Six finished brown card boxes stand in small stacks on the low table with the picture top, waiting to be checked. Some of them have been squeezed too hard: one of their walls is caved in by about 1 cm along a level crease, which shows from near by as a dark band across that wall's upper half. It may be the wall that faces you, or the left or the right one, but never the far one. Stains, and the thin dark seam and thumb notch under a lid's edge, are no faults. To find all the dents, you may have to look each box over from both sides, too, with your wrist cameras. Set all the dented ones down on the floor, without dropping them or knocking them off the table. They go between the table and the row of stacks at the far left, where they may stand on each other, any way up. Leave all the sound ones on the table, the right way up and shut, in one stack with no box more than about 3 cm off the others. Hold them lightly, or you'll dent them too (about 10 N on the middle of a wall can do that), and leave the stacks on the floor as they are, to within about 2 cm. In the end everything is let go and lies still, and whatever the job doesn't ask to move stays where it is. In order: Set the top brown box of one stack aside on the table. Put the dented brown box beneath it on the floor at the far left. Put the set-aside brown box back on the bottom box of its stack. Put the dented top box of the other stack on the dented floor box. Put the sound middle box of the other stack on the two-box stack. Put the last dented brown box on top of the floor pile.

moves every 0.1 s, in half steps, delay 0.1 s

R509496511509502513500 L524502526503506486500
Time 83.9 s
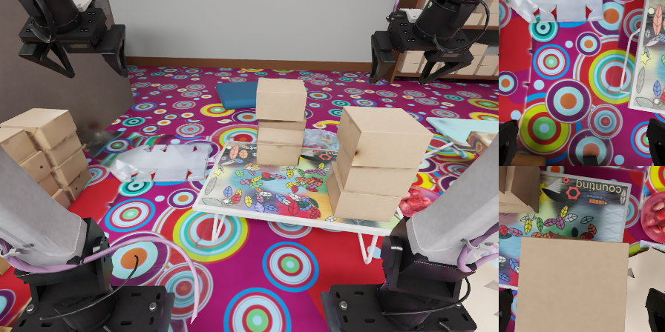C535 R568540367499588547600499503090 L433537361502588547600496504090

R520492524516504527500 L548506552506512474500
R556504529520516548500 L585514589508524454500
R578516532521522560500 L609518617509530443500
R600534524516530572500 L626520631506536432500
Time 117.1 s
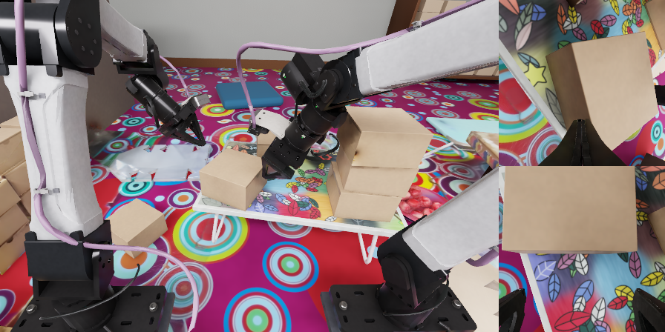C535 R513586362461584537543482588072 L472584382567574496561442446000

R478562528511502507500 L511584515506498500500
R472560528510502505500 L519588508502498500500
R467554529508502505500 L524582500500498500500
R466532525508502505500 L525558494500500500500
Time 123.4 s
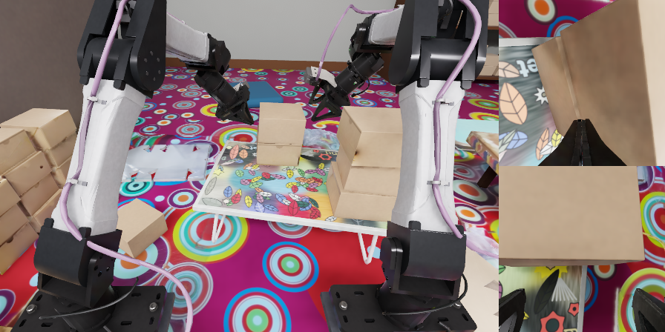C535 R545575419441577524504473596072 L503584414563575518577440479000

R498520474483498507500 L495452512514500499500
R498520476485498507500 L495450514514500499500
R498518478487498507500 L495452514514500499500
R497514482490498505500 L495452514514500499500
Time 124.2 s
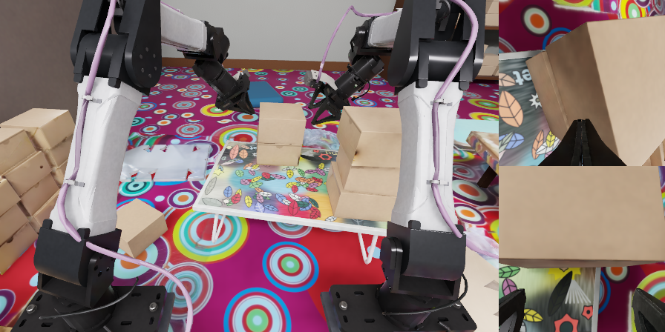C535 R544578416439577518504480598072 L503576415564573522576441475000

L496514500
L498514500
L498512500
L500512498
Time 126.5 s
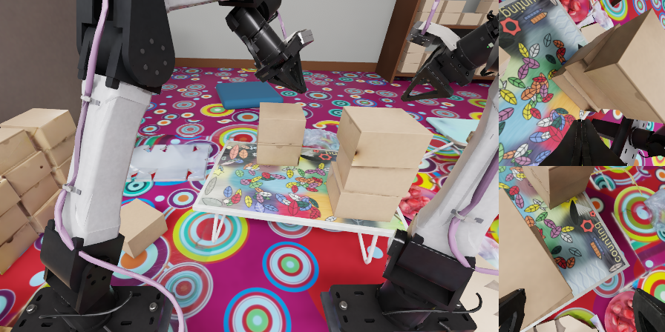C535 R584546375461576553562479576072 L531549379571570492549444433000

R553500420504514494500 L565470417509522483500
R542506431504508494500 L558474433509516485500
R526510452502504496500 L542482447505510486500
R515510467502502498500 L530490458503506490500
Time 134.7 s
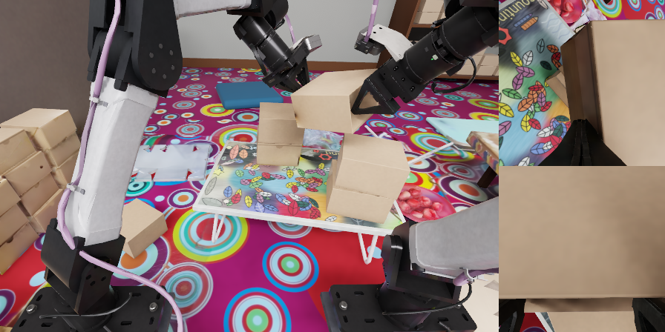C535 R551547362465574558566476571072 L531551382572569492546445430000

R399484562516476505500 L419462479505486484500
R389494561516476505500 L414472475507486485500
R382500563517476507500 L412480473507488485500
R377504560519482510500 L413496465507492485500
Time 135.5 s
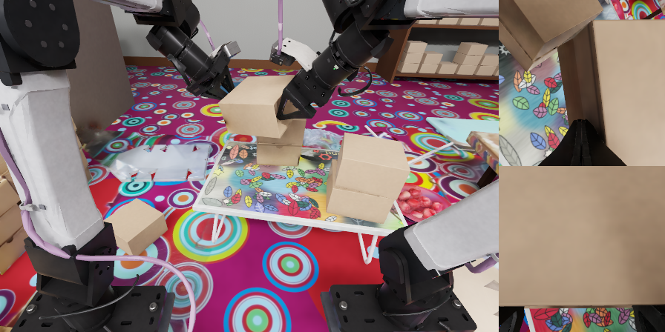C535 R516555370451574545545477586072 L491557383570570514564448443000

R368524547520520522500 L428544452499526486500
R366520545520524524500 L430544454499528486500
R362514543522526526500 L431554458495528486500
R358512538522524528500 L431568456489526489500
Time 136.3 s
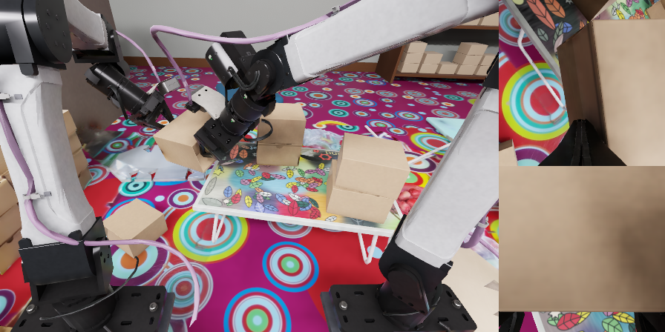C535 R479578369454574548551478583072 L454578384569571511560452436000

R351504534522510530500 L423566458487512493500
R351500532522508530500 L423568458487508493500
R351504528520506530500 L423572456485506493500
R353508528520504530500 L425576456483506493500
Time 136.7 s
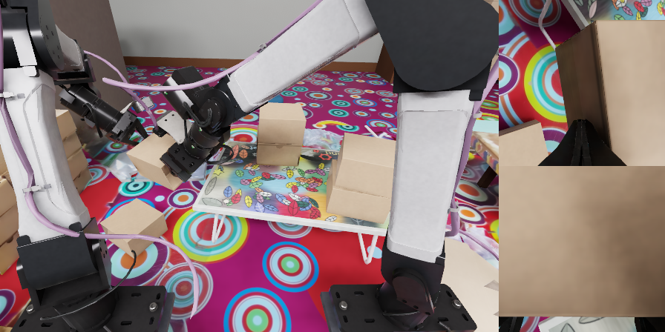C535 R461590369454574549552478583072 L436589384569572512560453435000

R355512526518502530500 L429580456483504493500
R361520527518502530500 L436586455483504493500
R365526525518500528500 L442588455483502491500
R372532524518500530500 L449594458481502490500
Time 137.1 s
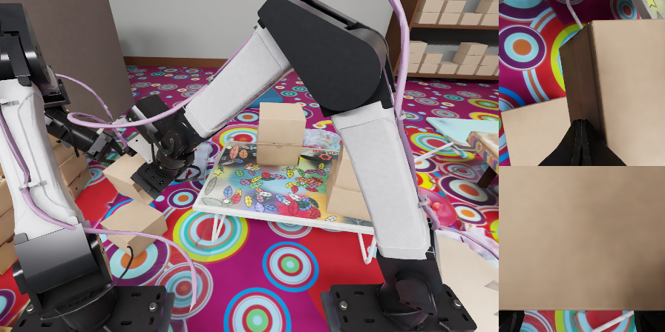C535 R443602368452574547550479584072 L418603383567573515563454437000

R378534524518502530500 L457600458481502488500
R392534523518502530500 L475598458481502488500
R404534524516502527500 L489596459481502486500
R422526524516504527500 L507584458479504486500
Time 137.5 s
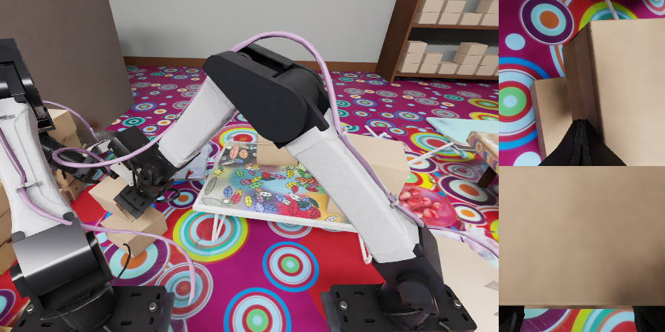C535 R430618368449573546547479585072 L405619383566573517566455440000

R432518524516506527500 L519576459479506484500
R442506521516506527500 L532562456477506482500
R448498522516506525500 L536554455477504482500
R456492518514506523500 L538540457479504484500
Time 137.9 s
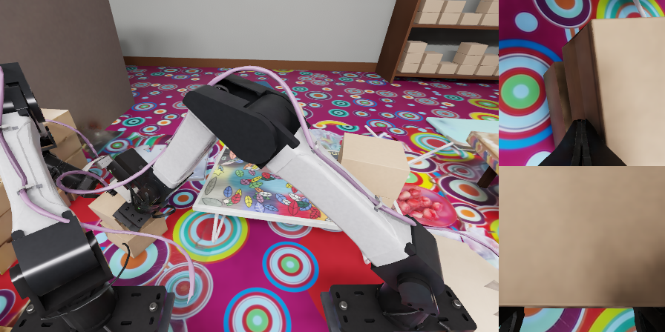C535 R426629369449573546547479586072 L402631383565574518566456440000

R462490517514504519500 L536534459481504484500
R479502508511504513500 L527528464483502489500
R494516503508504505500 L519526469487502491500
R517512489508504505500 L512514475485502489500
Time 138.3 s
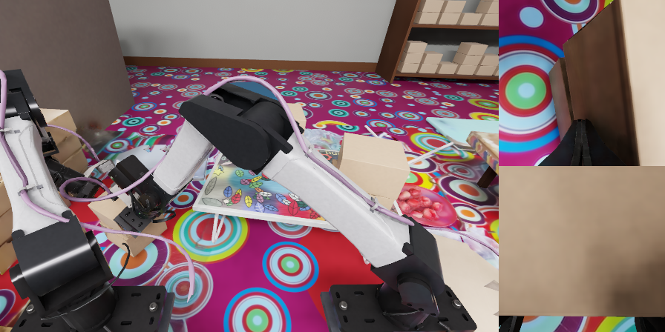C535 R426633369449573546548479585072 L401635384565574519567457439000

R540508477506504502500 L504504478483502489500
R552496472504504498500 L497484484483502489500
R544462480504506498500 L496468482485502489500
R510416501509504509500 L500458480487500489500
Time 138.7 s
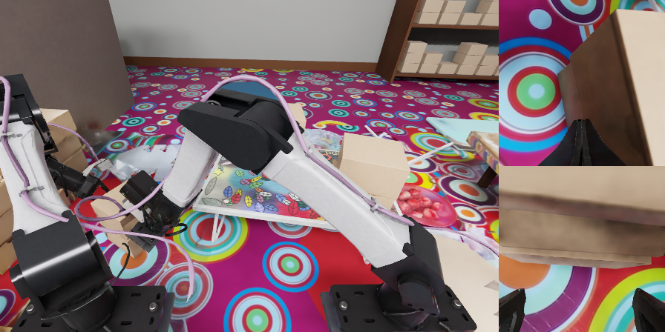C535 R435641363454578543545479586072 L398634387564574519566458438000

R493396513511504513500 L506460480489500489500
R493420513509504511500 L516474475487500487500
R503454510507504507500 L518480477489500489500
R512482505506504500500 L516484477489500489500
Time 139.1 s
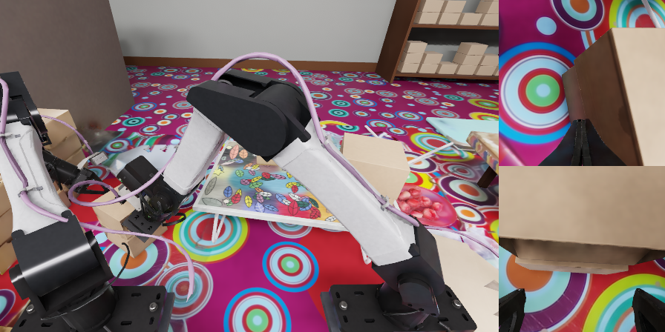C535 R433630364450574545546479586072 L396630388565574519566458438000

R514490505504504498500 L518486477489500489500
R509484507506504500500 L516488479491500491500
R507482509506504500500 L516488479491500491500
R505482508506504502500 L513490483493500491500
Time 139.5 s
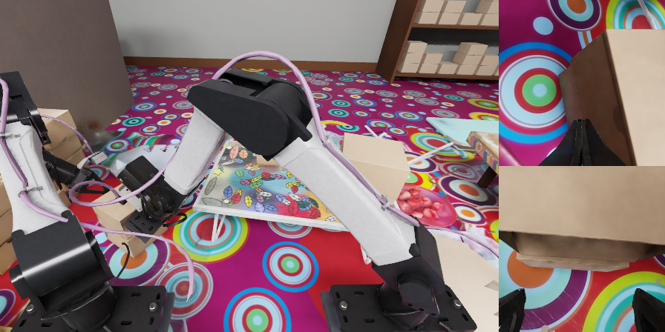C535 R435631363451575544546479587072 L396629387566573518566456439000

R501478512506504502500 L511492485495500494500
R497480510506504504500 L507494491
R497486508506504504500 L504496494
R498494504 L502496498
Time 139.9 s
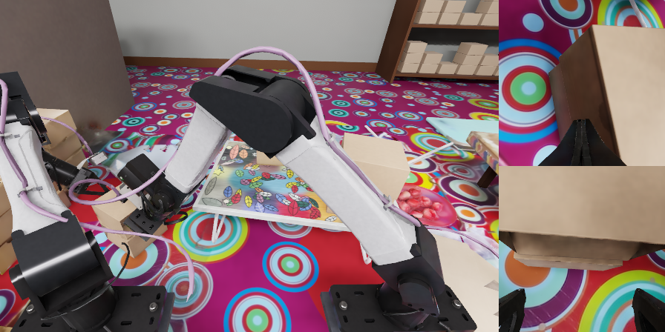C535 R435629364451574546547478586072 L398629385568572515564452441000

L500496502
L498496504
L498494506
L498494504
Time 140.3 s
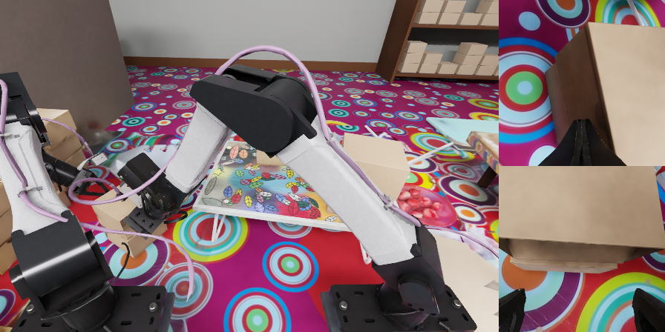C535 R435628365450573548548477585072 L398629384569571515564451441000

R500504498 L498496504
R500506498 L498496504
R502506498 L498498504
R502506498
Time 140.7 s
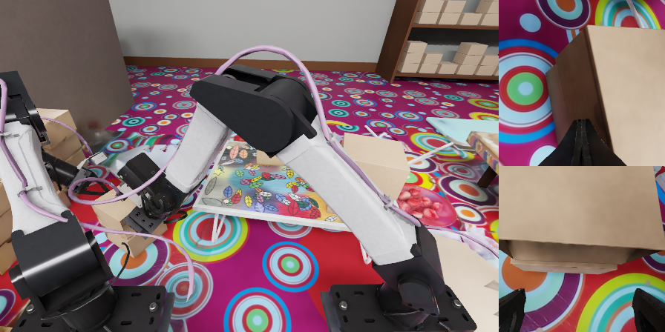C535 R435628365450572548548477585072 L398628384568571515564451441000

R502504498
R500504498
R500504500
R514474497496500496500 L508464503
R527444494493500493500 L518426501498500500500
R558400497490504501493 L549388512506506502514
R580364505487508511493 L578368523512512505507
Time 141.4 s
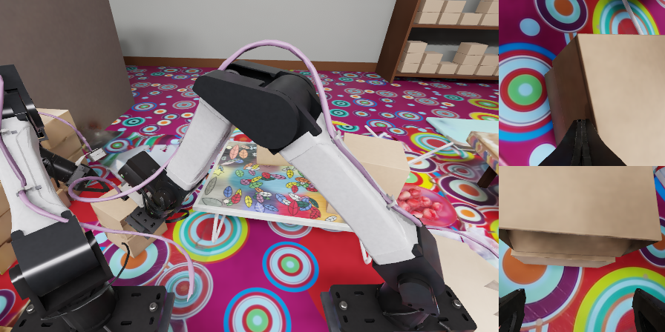C535 R437625364452574547547477585071 L398623385567572517565454440001

R613364517485512517490 L618380526514516505506
R631384523480512518494 L640400530516518505500
R647418518477508514491 L646422526518516505507
R654442509471504512493 L640434526519512508505
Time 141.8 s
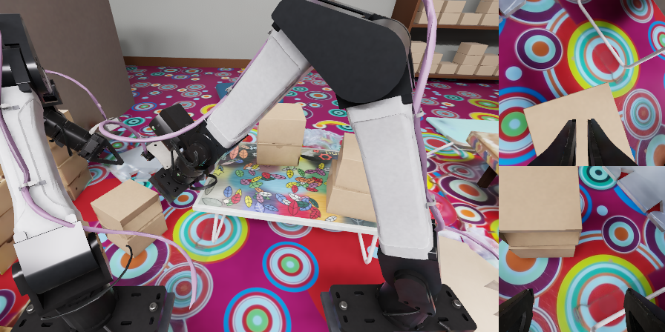C535 R456602368449571548556486581059 L416601388566574516560463429008

R654448503469498511489 L635434521521508510509
R653444499467494513492 L631432521523506510507
R649438496467492515489 L631428517523506510510
R645438490464492517492 L631428513523508512507
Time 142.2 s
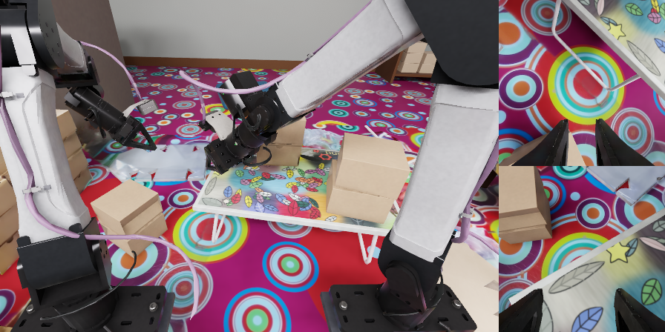C535 R483589375447572544564500576046 L440589388563575518554474420020

R646440484462498519488 L636430509523514512510
R644440478458502519491 L638432503523518514507
R643436472460514523488 L640440504525530516511
R639426469464522525491 L644446500525540516508
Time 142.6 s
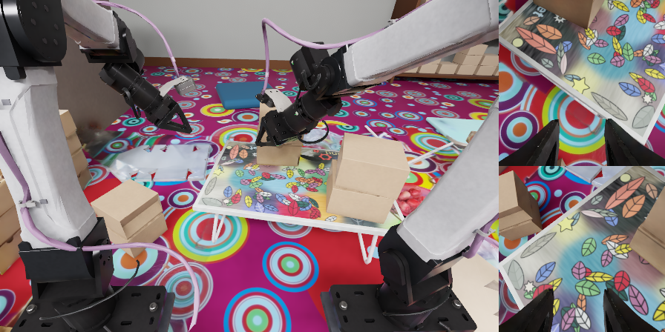C535 R511578379444572541572517567031 L465574386563575520542488410033

R639432449467532529488 L652454503529550516510
R640440435467540529492 L658452505533558515507
R635454419471542530489 L663466499531562513509
R630462412475540530492 L665488498527564510506
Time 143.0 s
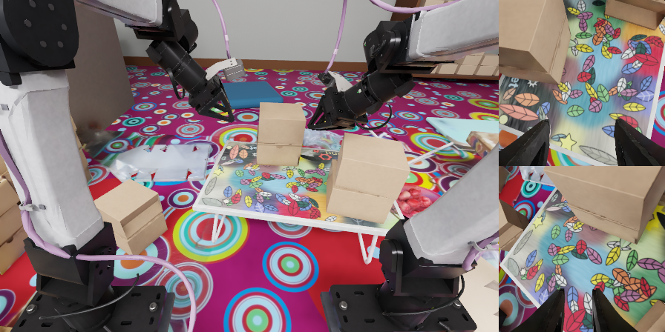C535 R539567376448571548584533542016 L493563384565575512513505401046

R622472412482532529493 L661512491523554510508
R616478413486524527500 L658522485521546510506
R605482424490516523500 L646522482519534508506
R596486436494508522500 L637518489520524506500
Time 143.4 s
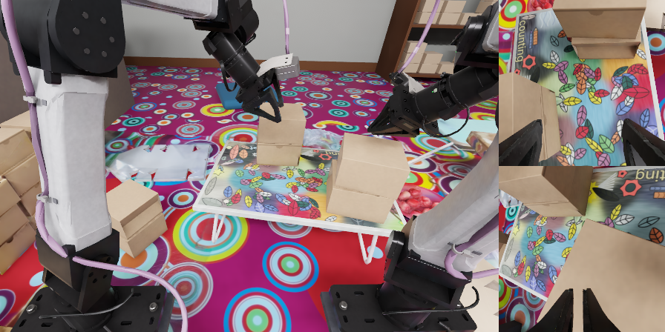C535 R566564366457571556589543513006 L520560378566575499481516403056

R580496452494502520494 L619522496518514503500
R569500464497500518494 L606526501516508501500
R546506476499498516500 L582536505510502501500
R529508484501500516500 L563542509506500502500
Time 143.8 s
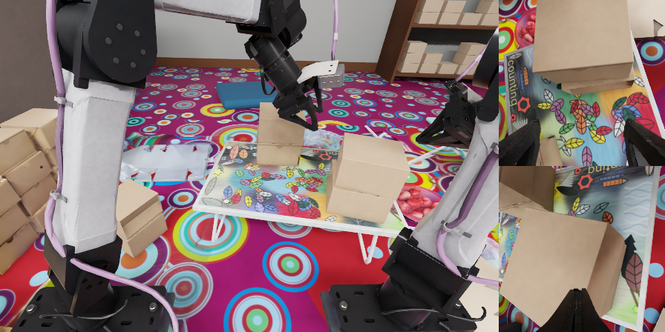C535 R585565359461572558588547502000 L538560371565576495467522408058

R507502493503498516500 L543538520506496502500
R494492498505496514500 L528532526506494502500
R484486501505496514500 L524524528506494500500
R484486503505496514500 L520522526506494500500
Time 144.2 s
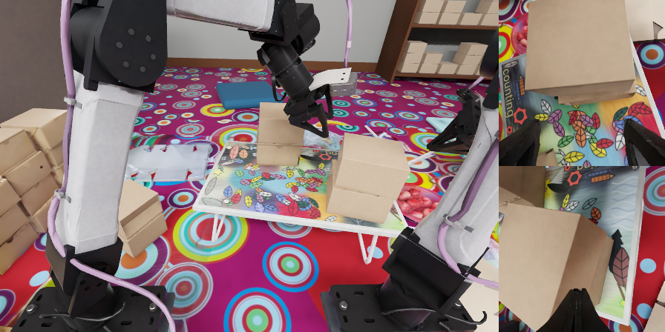C535 R589568357461572557588547501000 L542563370565576494466522409058

R484486503503496514500 L520524524504494500500
R484486503503498514500 L518524524504494502500
R486488501503498512500 L514522521502494502500
R488492499501498510500 L511516515
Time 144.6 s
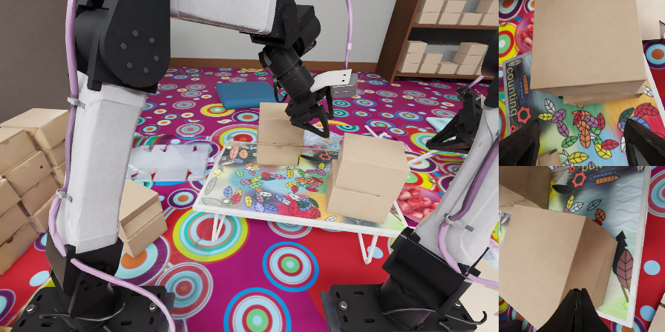C535 R588567357458570558587550503000 L543565372565576496467523408058

R492494499500500506500 L507500509
L506488502
L504488500
L502492498
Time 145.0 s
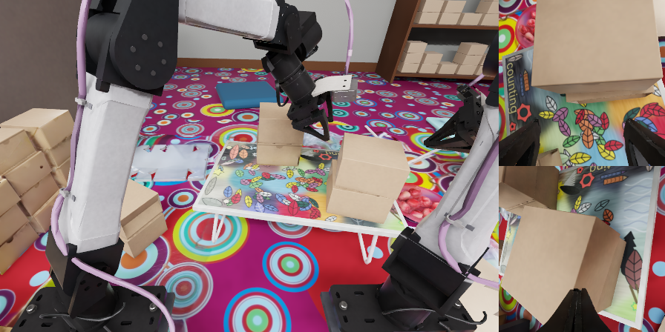C535 R587566357455568558585553503000 L544566374564577498469523408058

L500496498
hold
hold
hold
hold
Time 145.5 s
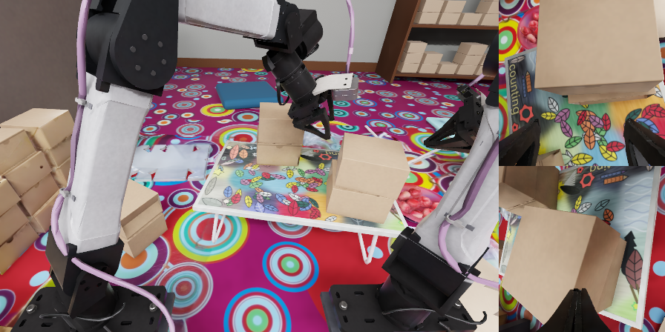C535 R587566357455568558585553503000 L544566374565576498469524408058

hold
hold
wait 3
R508520505504500494500 L504512502502500498500
R515538511507500493500 L511526509506500495500
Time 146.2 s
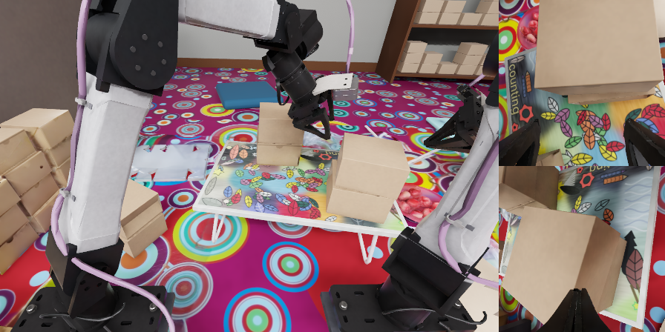C535 R587566357456568558585553503000 L544566374565576498469524408058

R509566513505500492500 L515554507506500495500
R501586514 L518580503504498496500
R489588513500502500500 L522584498
R479582514 L526580496502498498500
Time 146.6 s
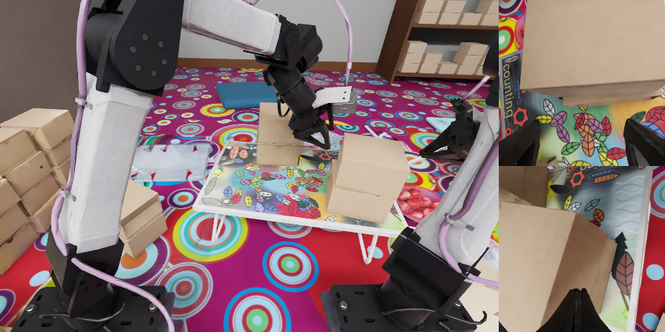C535 R587574359458568560586551503000 L546573373565576498469525408058

R471562510498500504500 L526564496500498500500
R468542503498498504500 L523556494498498504500
R480522502 L512542497
R486514501 L504532498
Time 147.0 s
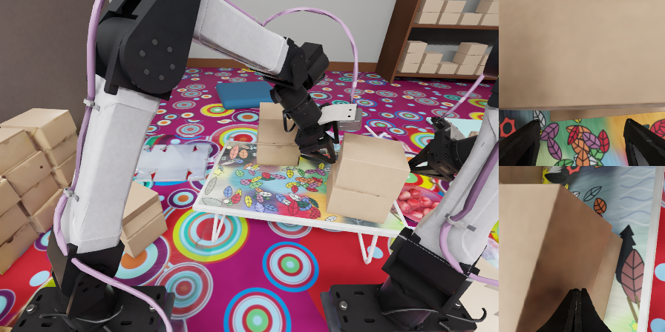C535 R583582360456568558585552503000 L550580371566575498468525409058

R492510499 L498528504
R492510497 L496526504
R490510495 L496528504
R488510495 L496528504
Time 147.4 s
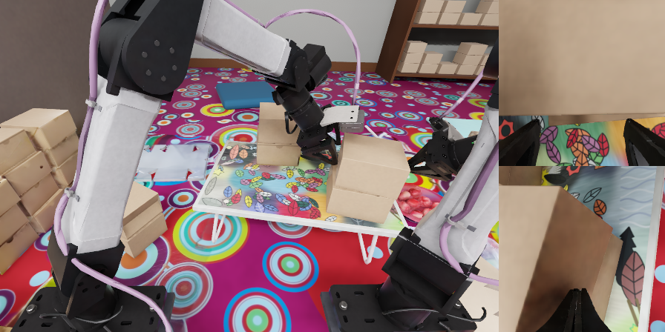C535 R583583360457568559585552503000 L550580371566575498468525409058

R490508495 L496526502
R494504498 L496520502
L498510500
hold
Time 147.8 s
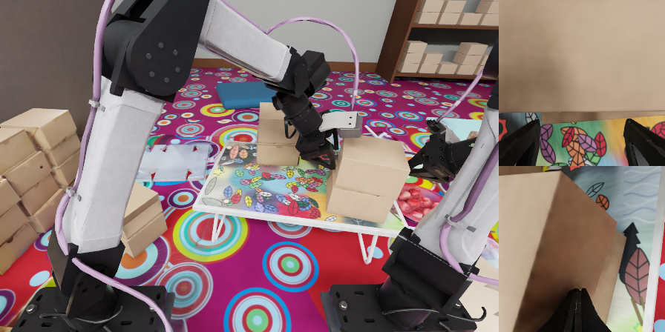C535 R582584359456568558585553503000 L550584371564576498469524408058

hold
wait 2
R496500502 L506496499
R494500505500502502500 L512492499500500498500
R486498505500500504500 L518488496500502496500
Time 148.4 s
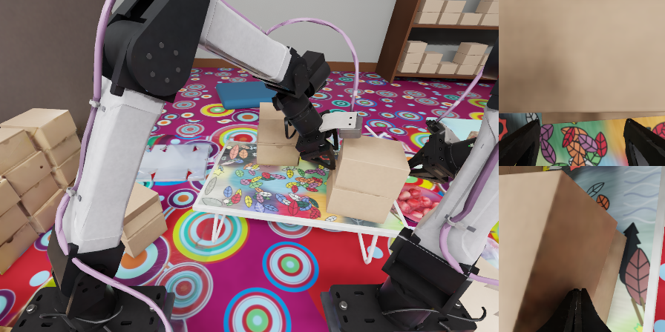C535 R581584360456568558585552503000 L550584371565576498469524408058

R478498502499500508500 L527484490500504494500
R474494500499498510500 L531476487501508490500
R470490498499498514500 L536472481501510488500
R466486495497496518500 L536464477499512486500
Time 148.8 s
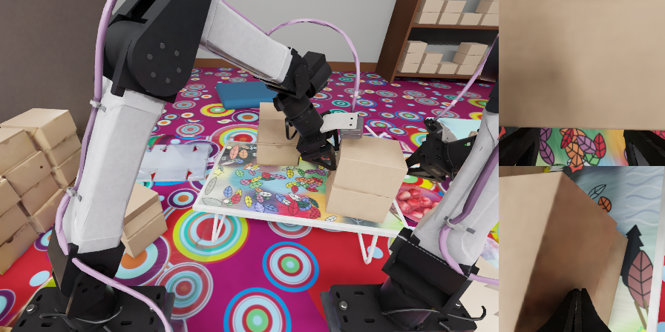C535 R580583360456568559585552503000 L550584371564577498469523408058

R464482495496496520500 L538458473499514486500
R462468493494496522500 L534444473497514486500
R460454493494498522500 L528430472497516486500
R456432500492498521500 L520408480497514486500
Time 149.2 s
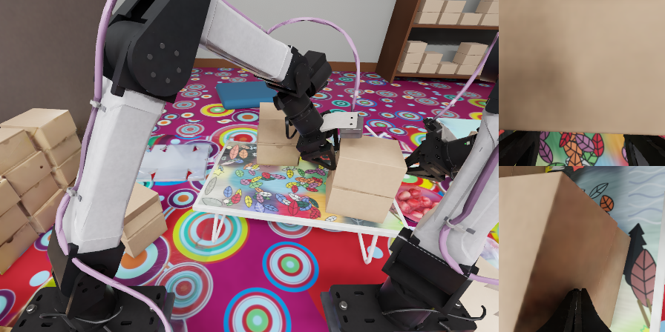C535 R580583360456568558585553502000 L550583371563577497469522408058

R449416506492498521500 L509392483495514486500
R436402523492494521500 L492372495495508484500
R427398534490490521500 L482360503496504482500
R418400547490484519500 L469354509496500478500
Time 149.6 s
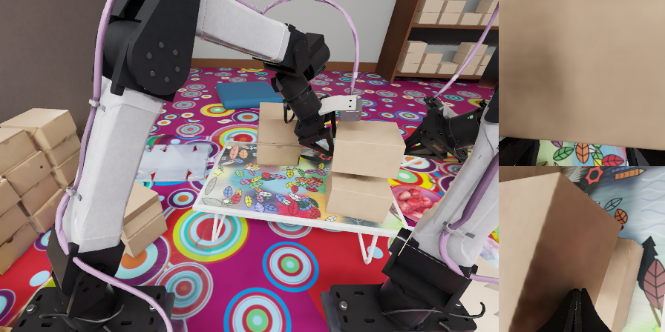C535 R576571364455569557585553504000 L547575374562579498472520406058

R417406555491482517500 L465344511498496476500
R415418563491478517500 L465346515500496474500
R416430569489478517500 L466352519502494472500
R415446577489476515500 L467372529502494472500
